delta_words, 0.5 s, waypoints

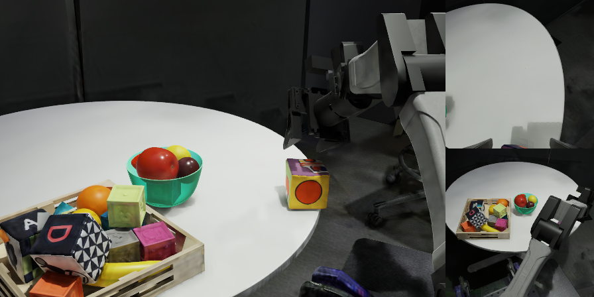R 163 474 1042, -39 61 69, 92 24 31, 74. Camera 577, 0 42 91, 100 0 0

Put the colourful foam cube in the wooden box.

R down 27 near 3 tipaway 0
